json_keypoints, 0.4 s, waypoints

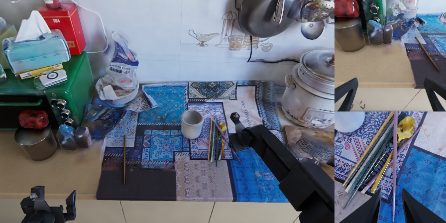R 623 -284 62, 44 19 -88, 39 -92 -1, 31. L 369 322 126, 93 -1 -35, 0 -100 2, 100. Camera -2 -21 872, 70 1 -71, 1 -100 1
{"right": {"points": [571.0, -306.9, 167.8, 613.3, -260.5, 62.3, 633.3, -307.8, 62.1]}, "left": {"points": [256.6, 322.8, 168.1, 368.9, 262.3, 126.7, 368.7, 381.9, 124.3]}}

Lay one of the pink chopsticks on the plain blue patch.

{"right": {"points": [572.1, -309.8, 154.2, 612.7, -264.0, 47.7, 633.0, -311.9, 47.6]}, "left": {"points": [256.8, 322.6, 168.0, 369.1, 262.3, 126.6, 368.9, 381.6, 124.1]}}
